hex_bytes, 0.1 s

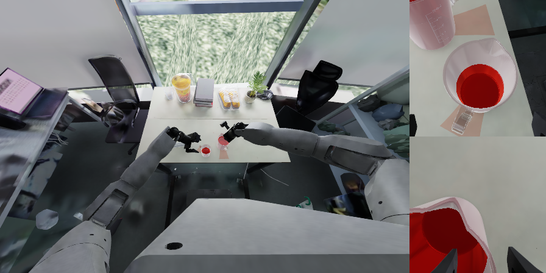R 174 775 370, -18 96 21, 76 0 64, 39. L -37 747 289, 71 69 -11, -17 1 -98, 89. Base. Camera 874, 1 90 44, 100 -1 0

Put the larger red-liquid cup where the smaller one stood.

7FC7FB80480080080095A800800800800800800000800800800
